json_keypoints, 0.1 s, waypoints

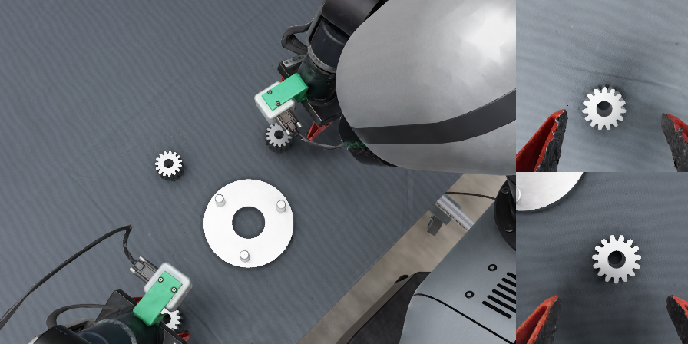R 314 -82 66, 5 32 -95, 98 -22 -2, 67. L 233 262 70, 2 -32 -95, -98 -18 4, 67. Camera 122 193 805, 22 -22 -95, -70 -71 0
{"right": {"points": [308.2, -120.4, 179.5, 271.6, -72.5, 67.0, 356.1, -91.2, 64.9]}, "left": {"points": [230.9, 300.7, 183.7, 190.3, 254.2, 72.0, 275.7, 269.5, 68.4]}}

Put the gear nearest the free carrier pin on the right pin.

{"right": {"points": [312.9, -114.7, 179.3, 276.8, -67.4, 66.6, 360.8, -84.5, 65.1]}, "left": {"points": [232.5, 305.8, 182.7, 192.4, 260.0, 70.6, 277.7, 273.7, 67.8]}}
